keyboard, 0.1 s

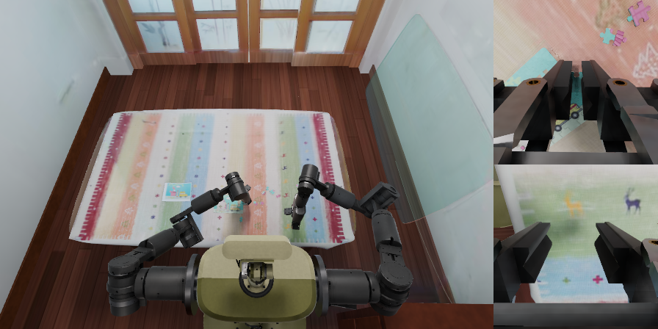R 196 1243 441, 0 100 0, 7 0 100, 41. L -36 1293 566, 12 98 13, 74 0 -68, 8. Camera 1331, -2 86 52, 100 2 0

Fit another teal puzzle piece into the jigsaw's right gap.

R> z2 L> a8 f1 w6 q6 x1
